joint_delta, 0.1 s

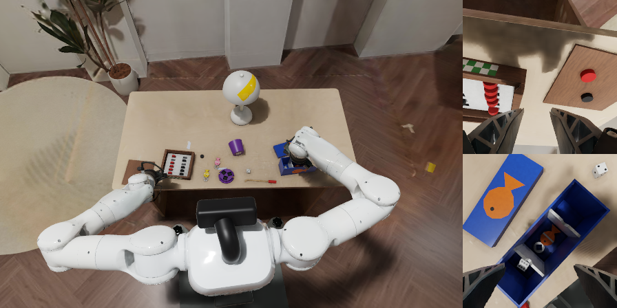R joints -11 -22 -7 -101 157 8 -70, 426 -329 109, 19 -12 -97, -68 -73 -4, 79. L joints 48 -10 -12 -114 79 -11 -37, 429 326 69, 63 4 -77, -9 100 -2, 28. Camera -133 0 1251, 47 -3 -88, -6 -100 0

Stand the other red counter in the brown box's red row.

R502520495495470569532499 L506522499506455512483499
